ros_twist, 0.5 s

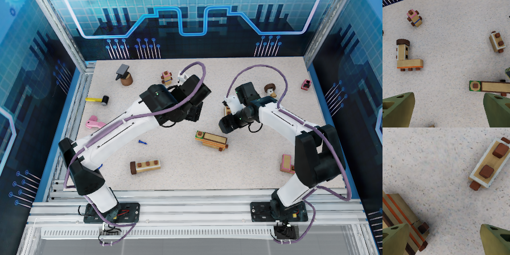R 331 -149 89, 29 32 -90, 52 -84 -13, 69. L 290 33 284, 64 -6 -76, -24 -96 -13, 66. Camera -165 -2 933, 49 1 -87, -1 -100 -2

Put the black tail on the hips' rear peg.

right_twist: {linear: {x: 0.057, y: -0.040, z: -0.008}, angular: {x: -0.03, y: 0.15, z: -0.67}}
right_gripper: {position: 0.069}
left_twist: {linear: {x: 0.000, y: 0.000, z: 0.000}, angular: {x: 0.00, y: 0.00, z: 0.00}}
left_gripper: {position: 0.067}
